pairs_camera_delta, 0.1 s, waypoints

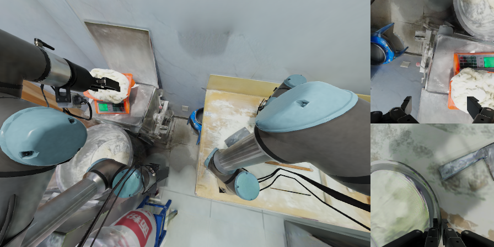R 570 -82 756, 21 35 91, -97 20 14, 8. L -318 -143 431, 0 -8 100, -100 -1 0, 87. Camera 754, 0 -39 -92

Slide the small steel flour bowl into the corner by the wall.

R: position x=-32 y=-8 z=+6 rotation rx=-0.1 ry=-0.5 rz=-0.3 grip=-8 | L: grip=+1
